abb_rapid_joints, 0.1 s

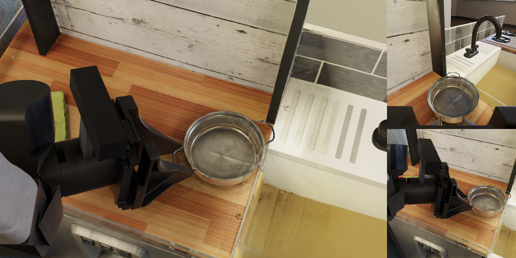R joints 17 97 10 56 62 27, 281 -62 26, 64 -73 -24, -74 -67 3, 32. Camera 15 -171 596, 48 16 -86, 32 -95 0
MoveAbsJ [16.8,97.1,10.0,55.7,61.8,26.6], vmax, fine, tool0;
g_MoveTo 32.1;

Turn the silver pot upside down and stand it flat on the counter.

MoveAbsJ [16.9,84.8,13.0,37.3,62.2,31.1], vmax, fine, tool0;
g_MoveTo 21.1;
